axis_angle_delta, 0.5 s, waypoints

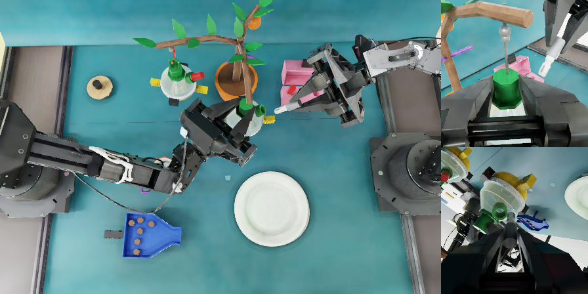R 109 -146 217, -9 73 -67, -68 -54 -50, 14. L 106 -42 208, 74 -67 -8, -67 -74 2, 24. Camera -138 11 796, 26 0 -97, -1 -100 0

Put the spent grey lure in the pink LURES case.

right position: 6.5 -5.5 -5.4; rotation: -0.71 -0.37 0.60 32.8; gripper: 0.0
left rotation: -0.42 -0.51 0.75 0.1; gripper: 0.0
